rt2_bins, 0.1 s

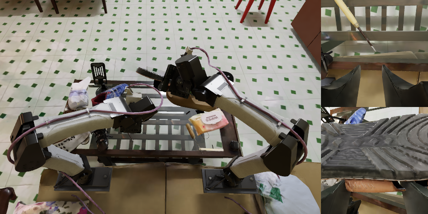R 297 -33 352, 69 41 -60, 8 -87 -49, 68. L 176 114 231, 50 7 -86, -1 -100 -8, 31. Camera -177 0 948, 54 -1 -84, 1 -100 2

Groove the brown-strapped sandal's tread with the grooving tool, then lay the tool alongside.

0 132 123 130 130 117 119 175 134 131 122 117 142 148 168
